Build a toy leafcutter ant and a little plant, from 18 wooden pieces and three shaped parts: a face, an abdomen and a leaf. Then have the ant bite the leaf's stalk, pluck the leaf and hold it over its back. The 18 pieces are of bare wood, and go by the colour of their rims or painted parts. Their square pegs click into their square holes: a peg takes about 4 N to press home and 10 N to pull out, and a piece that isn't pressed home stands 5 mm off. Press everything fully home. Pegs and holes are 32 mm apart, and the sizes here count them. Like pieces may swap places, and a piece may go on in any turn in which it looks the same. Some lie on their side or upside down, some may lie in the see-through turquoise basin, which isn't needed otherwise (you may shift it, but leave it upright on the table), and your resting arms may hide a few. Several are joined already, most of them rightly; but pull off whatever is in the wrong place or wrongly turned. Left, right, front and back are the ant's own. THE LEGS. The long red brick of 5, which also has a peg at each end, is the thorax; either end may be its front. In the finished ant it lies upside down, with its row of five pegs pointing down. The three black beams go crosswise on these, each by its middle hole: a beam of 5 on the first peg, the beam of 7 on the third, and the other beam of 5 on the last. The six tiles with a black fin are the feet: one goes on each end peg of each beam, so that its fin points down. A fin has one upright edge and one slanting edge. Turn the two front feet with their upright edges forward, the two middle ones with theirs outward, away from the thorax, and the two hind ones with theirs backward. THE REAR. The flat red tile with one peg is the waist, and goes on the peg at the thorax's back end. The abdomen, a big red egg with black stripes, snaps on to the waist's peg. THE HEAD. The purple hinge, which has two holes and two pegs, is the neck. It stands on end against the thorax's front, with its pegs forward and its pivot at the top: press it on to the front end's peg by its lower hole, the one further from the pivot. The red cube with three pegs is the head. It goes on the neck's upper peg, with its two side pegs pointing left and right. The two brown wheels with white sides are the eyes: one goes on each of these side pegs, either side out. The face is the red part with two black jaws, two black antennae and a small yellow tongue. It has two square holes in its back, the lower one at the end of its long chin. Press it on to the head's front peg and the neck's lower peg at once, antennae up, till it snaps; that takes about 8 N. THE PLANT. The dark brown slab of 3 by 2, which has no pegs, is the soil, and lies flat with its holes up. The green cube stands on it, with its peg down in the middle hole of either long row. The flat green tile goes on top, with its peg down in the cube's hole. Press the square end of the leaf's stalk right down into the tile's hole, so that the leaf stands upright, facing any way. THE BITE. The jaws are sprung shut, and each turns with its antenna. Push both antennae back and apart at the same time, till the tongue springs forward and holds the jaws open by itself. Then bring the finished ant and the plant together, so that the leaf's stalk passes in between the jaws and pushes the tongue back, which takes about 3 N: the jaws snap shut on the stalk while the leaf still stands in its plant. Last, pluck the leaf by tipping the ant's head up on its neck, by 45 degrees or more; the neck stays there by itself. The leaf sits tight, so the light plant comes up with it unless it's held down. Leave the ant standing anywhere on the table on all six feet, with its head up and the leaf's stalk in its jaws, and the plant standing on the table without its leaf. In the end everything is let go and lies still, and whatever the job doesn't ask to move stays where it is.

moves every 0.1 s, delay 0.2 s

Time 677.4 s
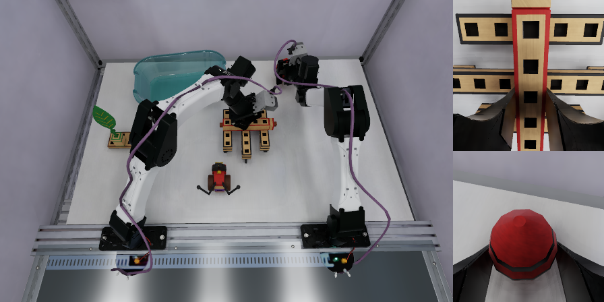C562 R560709459472527592596500529068 L519700384550586502503501400031

R500483501502500501490
R500467503503500501490
R500452504505500501490
R500437505507500501490
R500425505508500501490
R500427505509500501490
R500422505510500501490
R500424503510500501490
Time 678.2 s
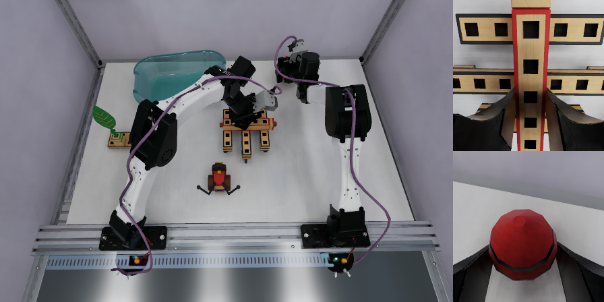C562 R560702459472528592596500529068 L519700384550586502503501400031

R500427501508500501490
R499417494506500504490
R499426494505500504490
R498417488504499507490
R496419478501499511490
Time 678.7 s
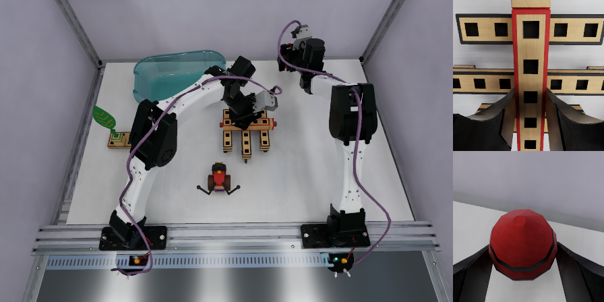C562 R560689459472527592596501529068 L519700384550586502503501400031

R494424466496498516490
R492432456492498520490
R491442450490497523490
R492464460491497517490
R492479459489497517490
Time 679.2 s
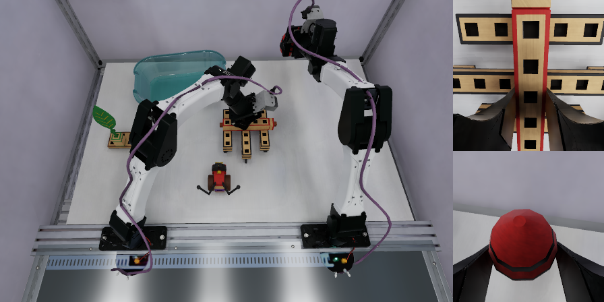C562 R557664450468526591594519528068 L519700384550586502503501400031

R492486458487497518490
R494491462488497515490
R495479457489498517490
R496468455490499518490
R498472460492499515490
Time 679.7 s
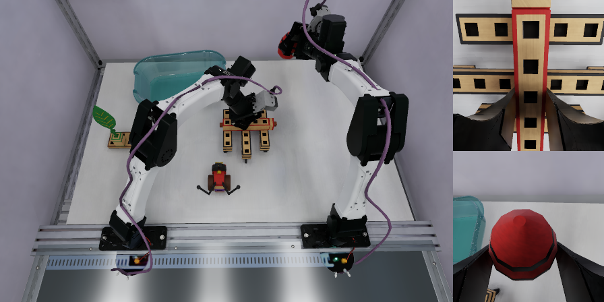C562 R554662438462534586589539524068 L519700384550586502503501400031

R497471457491499516490
R496475454489499517490
R497485458489499515490
R497484454488499516490
R497482452488500517490
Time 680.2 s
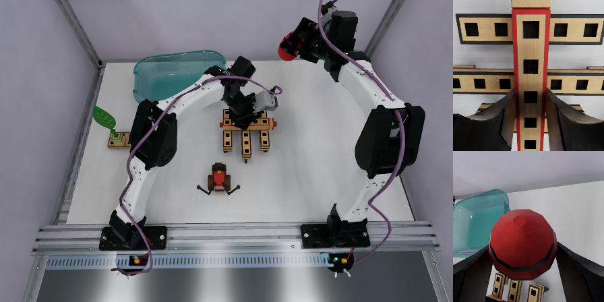C562 R553654427457536583581555518068 L519700384551586502503501400031

R497485458489499515490
R496483454488500516490
R495483452488500517490
R496489457488500515490
R496488453487500516490
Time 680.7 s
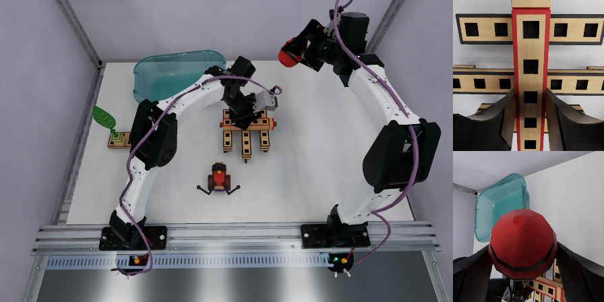C562 R551648415452539578572569509068 L519700384551586502503500400031

R496487452487500517490
R497492457488500514490
R496491453486500515490
R495489451485500516490
R496495458487500514490
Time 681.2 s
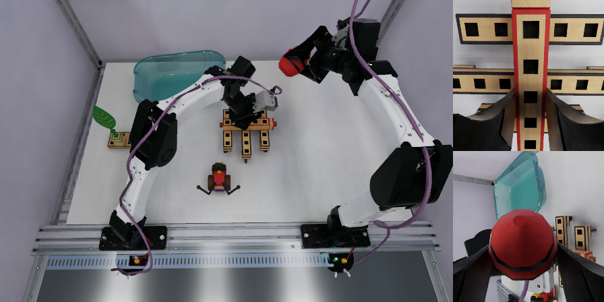C562 R550643401448542574560580497068 L519700384551586502503500400031

R496496453485500516490
R495496451484501517490
R496499458485500514490
R495498454484501515490
R494497452483501516490
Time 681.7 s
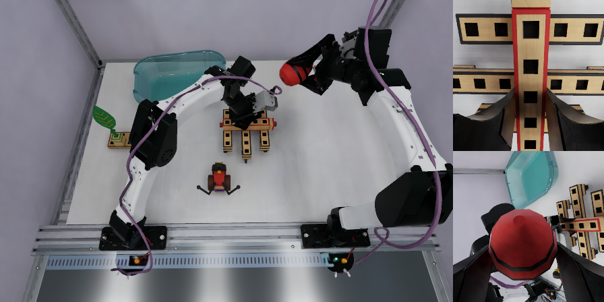C562 R549640388443545569546587482068 L519700384551586502503500400031

R495502459485501514490
R495511458484501515490
R495520461483501515490
R496522468484501512490
R497524479488500509490
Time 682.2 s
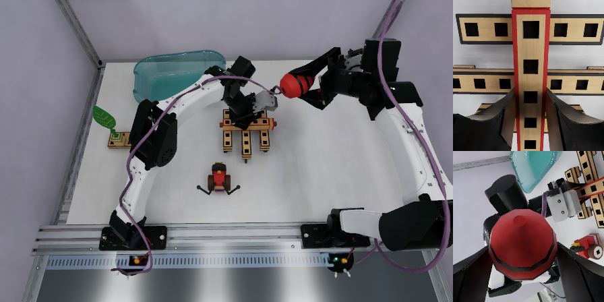C562 R548640375439546564533589467068 L519700384551586502503500400031

R498522488494499506490
R499526492496498505490
R500518495499498504490
R500510497502498503490
R499506498503498503490
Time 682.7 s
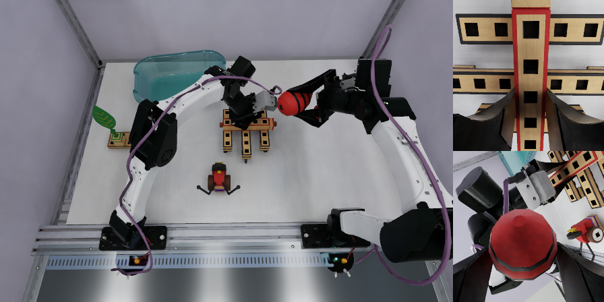C562 R548651370437552558528585455068 L519700384551586502503500400031

R499508497503498503490
R499509496502498503490
R499508496502498503490
R499507496502498503490
R499507496502498503490
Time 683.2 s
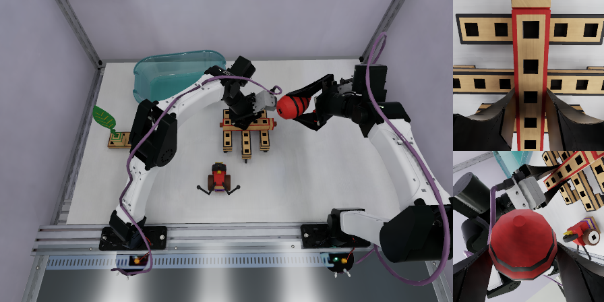C562 R548654371437552558528585455068 L519700384551586502503500400031

R499505496502498503490
R499503496502498503490
R499500496503498503490
R499500495502498503490
R499500495502498503490
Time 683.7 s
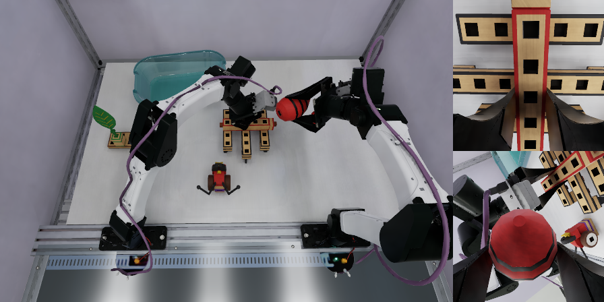C562 R548656371437552558528585455068 L519700384551586502503500400031

R499500494502498503490
R499500494502498503490
R499500494502498503490
R499499494502498503490
R499499494502498503490
